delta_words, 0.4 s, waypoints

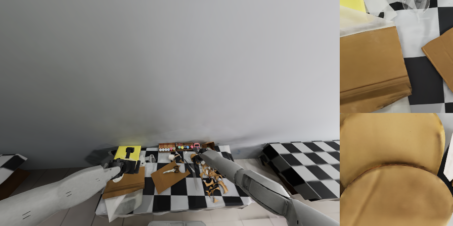R 284 993 433, -5 99 14, 92 -1 40, 89. L -244 658 254, 2 91 42, 100 1 -8, 89. Base. Camera 1021, 0 64 77, 100 0 0

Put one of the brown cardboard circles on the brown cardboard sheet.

R down 10 away 2 tipaway 0 open 1 L right 0 tipaway 0 open 1 B500500500
